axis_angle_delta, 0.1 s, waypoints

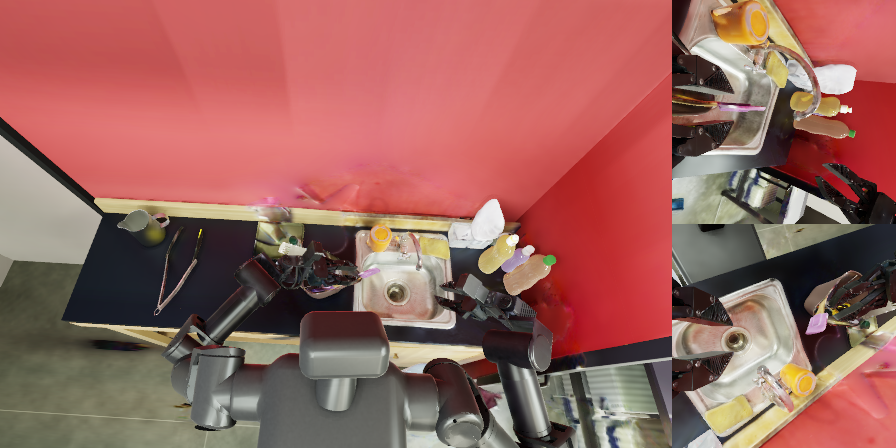R 299 -311 278, 37 44 -82, 88 -46 15, 30. L 374 -48 196, 14 -90 -42, -96 -23 18, 31. Camera -5 8 1313, 45 1 -89, 6 -100 2

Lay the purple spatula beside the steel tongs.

right position: 0.0 -0.1 0.0; rotation: -0.65 0.60 -0.46 0.3; gripper: 3.0
left position: 0.5 -2.0 -1.2; rotation: -0.71 -0.70 0.08 0.2; gripper: 3.2
